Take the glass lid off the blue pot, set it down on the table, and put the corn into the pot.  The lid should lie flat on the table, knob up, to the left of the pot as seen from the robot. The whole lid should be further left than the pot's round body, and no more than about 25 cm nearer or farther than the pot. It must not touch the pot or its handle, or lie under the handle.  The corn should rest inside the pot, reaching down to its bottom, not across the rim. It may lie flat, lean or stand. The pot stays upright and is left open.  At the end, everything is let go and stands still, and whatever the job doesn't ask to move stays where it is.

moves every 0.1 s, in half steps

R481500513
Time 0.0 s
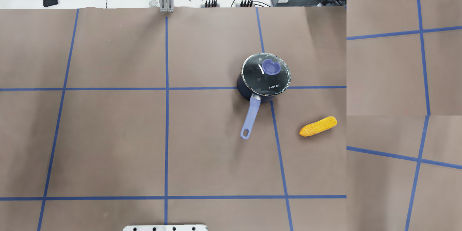C571 R689656320507599492598494516087 L280648307497600499600503492087

R425496545502500498500
R340494585504498498500
R239492620508498499500
R268492602506498498500
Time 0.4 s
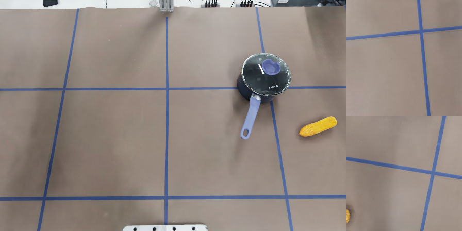C571 R674656328508599494598493516087 L280648307497600499600503492087

R196492605508498503500
R264494572506500502500
R195494567508500507500
R262496545506500504500
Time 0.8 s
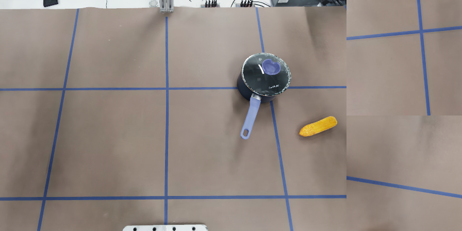C571 R641655339507600497598494517087 L280648307497600499600503492087

R199492533505500508500
R268494520506500506500
R227490505505500510500
R294492497503500508500
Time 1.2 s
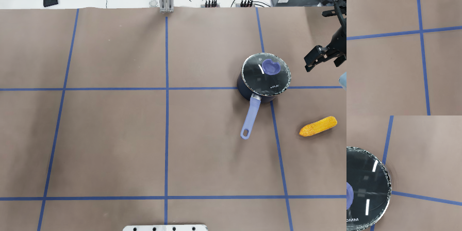C571 R610654342504600499599496516087 L280648307497600499600503492087

R282488487503502508500
R315488483501502508500
R363490486
R411494490
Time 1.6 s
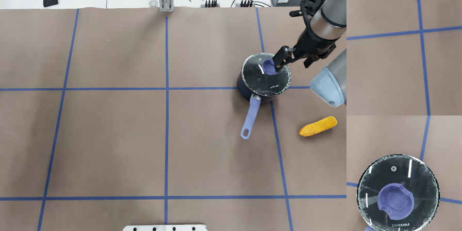C571 R588653341501600500599499515087 L280648307497600499600503492087

R450496494
R474498496
R486498497
R492498499
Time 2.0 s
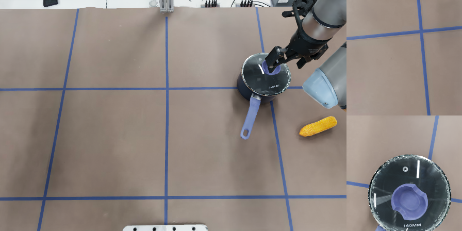C571 R584653340500600500599500515087 L280648307497600499600503492087

R494498500
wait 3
R495506510
R495514520
R494518524
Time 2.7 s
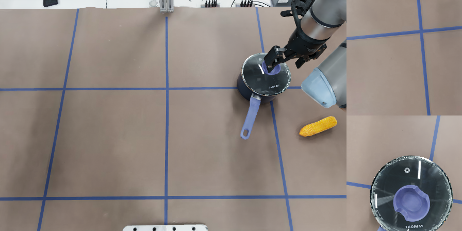C571 R583653341500600500599500515087 L280648307497600499600503492087

R494526530
R494530530
R494530528
R496532524
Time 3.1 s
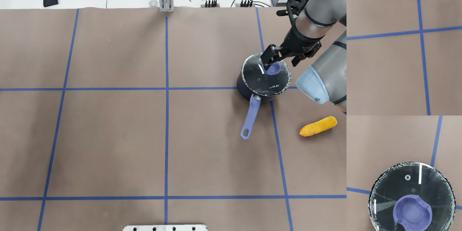C571 R582656344500600500599500515087 L280648307497600499600503492087

R496534522
R497534518
R499530516
R499528512
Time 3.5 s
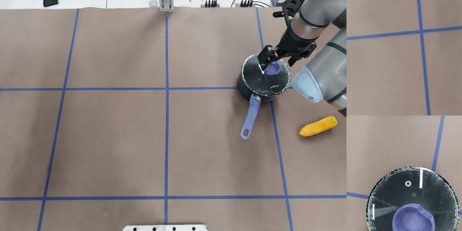C571 R582660347500600500599500515087 L280648307497600499600503492087

R499526510
R499526508
R500524506
R500522506
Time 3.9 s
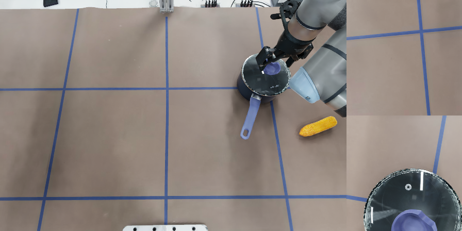C571 R582663347500600500599500515087 L280648307497600499600503492087

R500520504
R500516504
R502516502502500500488
R502514502502500500488
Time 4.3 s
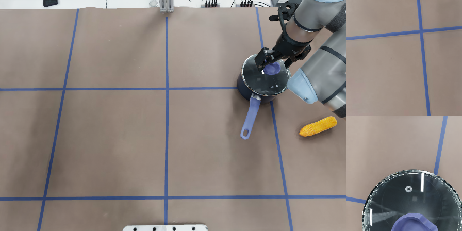C571 R581665348500600500599500515087 L280648307497600499600503492087

R502514502502500500488
R504514500
R504514500
R504514500
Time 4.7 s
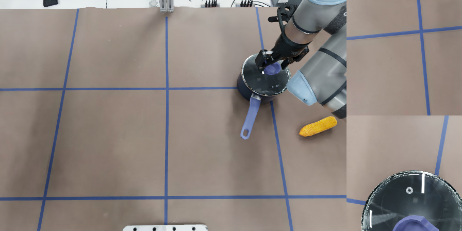C571 R581666348500600501599500516075 L280648307497600499600503492087

R504514500
R504512500
R504512500
R504512500
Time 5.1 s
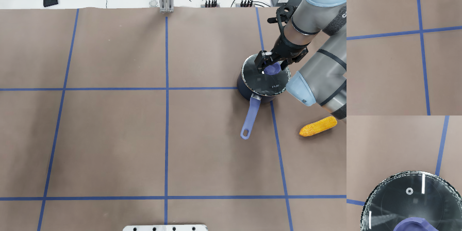C571 R581667348500600501599500516075 L280648307497600499600503492087

R504512500
R504512500
R504512500
R504512500
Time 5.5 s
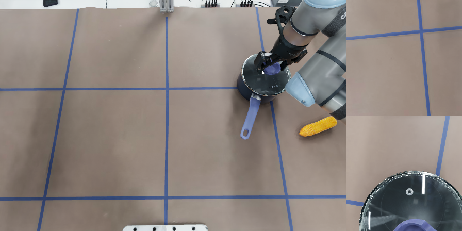C571 R581668348500600501599500516075 L280648307497600499600503492087

R504508498498500498460
R504506498498500498460
R504504498500500498460
hold
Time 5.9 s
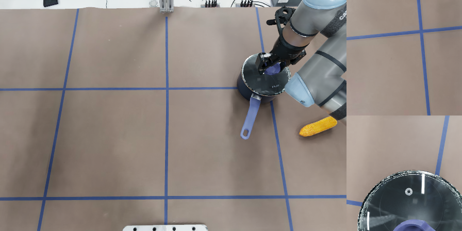C571 R581669348500600501599500515062 L280648307497600499600503492087

R502502500500500500460
R502502500500500500460
R502502500500500500460
R502502500500500500460
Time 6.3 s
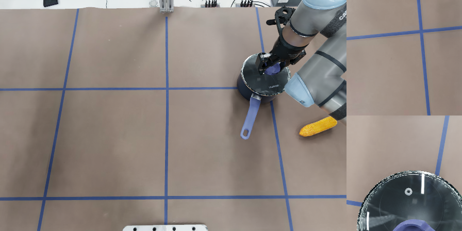C571 R581669348500600501599499516062 L280648307497600499600503492087

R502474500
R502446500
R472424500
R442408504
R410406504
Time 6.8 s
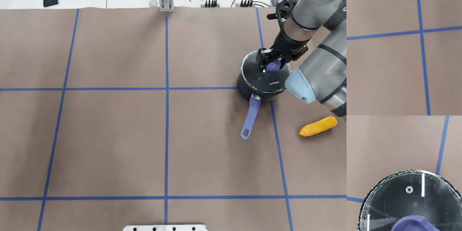C571 R578662348501600501599499516058 L280648307497600499600503492087

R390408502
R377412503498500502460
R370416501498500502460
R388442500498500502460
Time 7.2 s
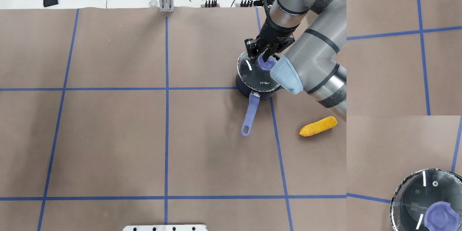C571 R564651349500600500599500516029 L280648307497600499600503492087

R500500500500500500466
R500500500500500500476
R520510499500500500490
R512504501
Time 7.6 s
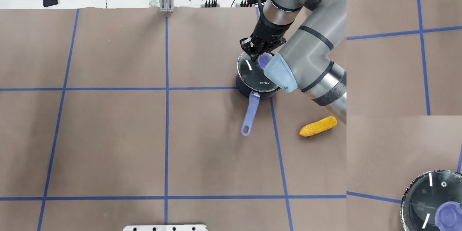C571 R562650348500600500599500516000 L280648307497600499600503492087

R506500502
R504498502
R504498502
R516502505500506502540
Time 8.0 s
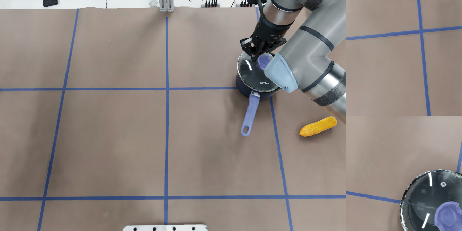C571 R562650348500600500599500516000 L280648307497600499600503492087

R528504508500512504540
R535506511500516504540
R543510513500520506540
R547512513498520506540
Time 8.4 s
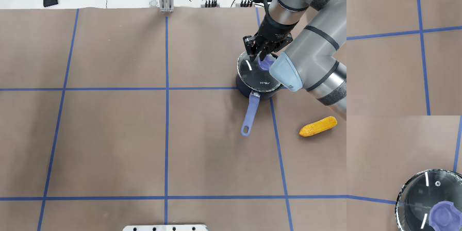C571 R565651349498600500599502510034 L280648307497600499600503492087

R547512513498522506540
R549512513498522506540
R549514513498522506540
R549514513498522506537
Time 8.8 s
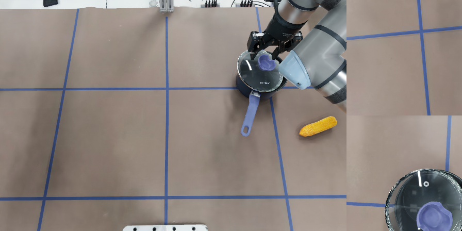C571 R570652351496600499600504501071 L280648307497600499600503492087

R549516513498522506524
R547518513500522506510
R545520513500522506507
R539526513500522506500
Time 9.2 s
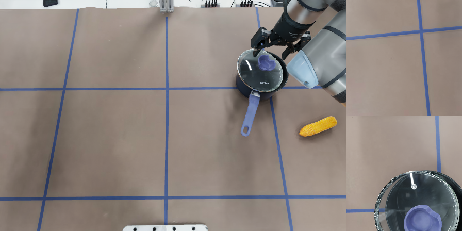C571 R575654352493600499599507493087 L280648307497600499600503492087

R533528510500520506500
R527532510498520506500
R524530508498516506500
R518528505498516506500
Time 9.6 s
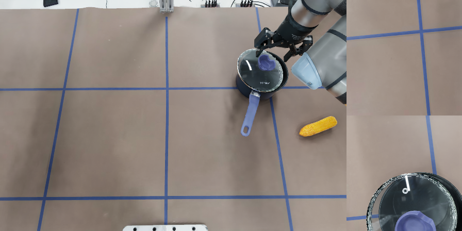C571 R578658353491600499598509485087 L280648307497600499600503492087

R514528505500514504500
R510526503500514504500
R506526502500512504500
R504524500498512504500
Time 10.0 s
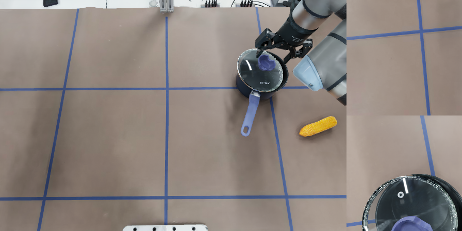C571 R579660354489599500597511479087 L280648307497600499600503492087

R502524500498510504500
R502520500498508502500
R502518498500506502488
R502516498500506502488
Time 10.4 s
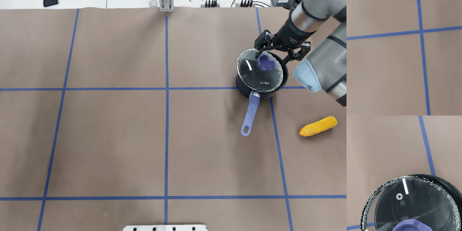C571 R578662354488599500596512476087 L280648307497600499600503492087

R502516498500506502488
R502516498500506502490
R502516500
R502514500498506502500
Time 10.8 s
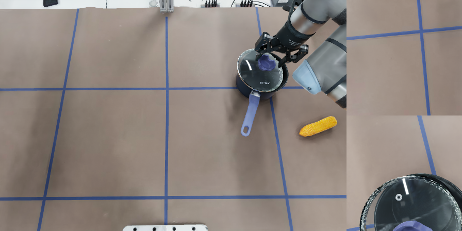C571 R578664354487599500596513474075 L280648307497600499600503492087

R502514500
R502512498
R502512498498504500500
R502510498
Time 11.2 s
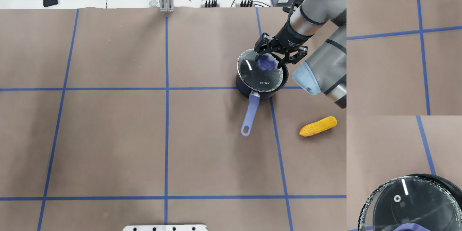C571 R578665353486599500595513472075 L280648307497600499600503492087

R502510500500504502500
R500510500
R500510500500504502500
R502512498
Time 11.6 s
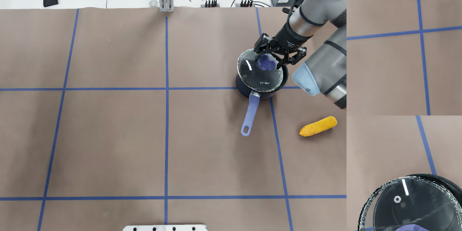C571 R578666354486599500595514470075 L280648307497600499600503492087

R502512498500504500500
R502510498500504500460
R504506498500502500460
R504504500500502500460
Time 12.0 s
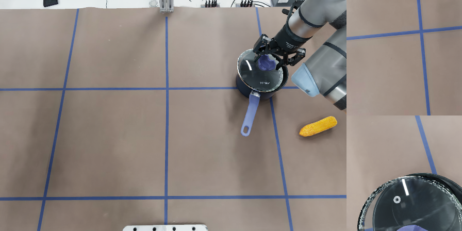C571 R578667353485599500594514469069 L280648307497600499600503492087

R504502500
R504502500500500500460
R504502500498500500460
R504502500498500500460
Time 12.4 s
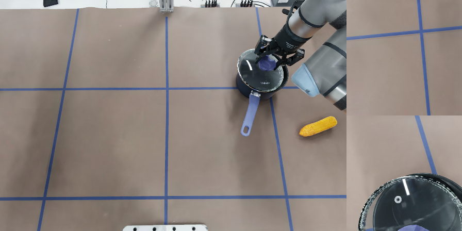C571 R578667354485599500594514469062 L280648307497600499600503492087

R504502500
R504504500
R506502500
R506502500
R506502500
R506462500
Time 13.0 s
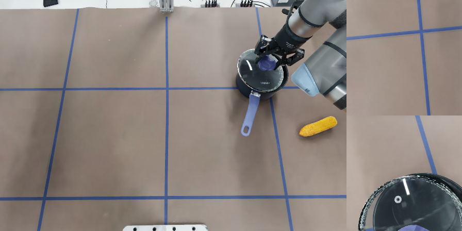C571 R578667353485599500594514469062 L280648307497600499600503492087

R506422500
R478402498500502494490
R450394500501500490490
R422402498501500484490
